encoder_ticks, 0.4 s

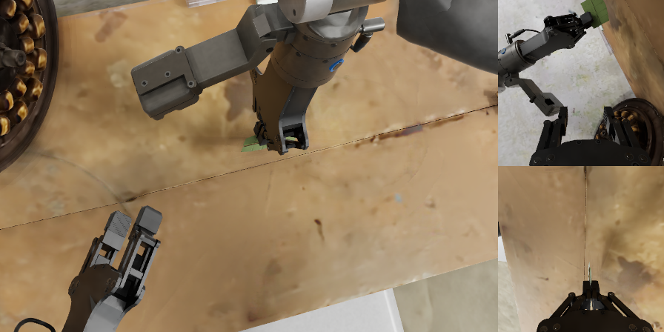R joints 43 15 -79 -66 -13 46 69, 309 -47 59, -25 7 -97, 97 4 -24, 2. L joints -2 48 85 -85 63 42 40, 250 100 128, 80 -58 -16, 11 40 -91, 45. Camera 194 156 867, 11 -22 -97, -25 -95 18
2536,2216,1145,1294,1896,2570,2835,2,2030,2591,3020,1081,2762,2521,2507,45

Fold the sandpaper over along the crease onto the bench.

2579,2192,1068,1336,1953,2537,2817,0,2034,2614,3014,1075,2750,2511,2525,46
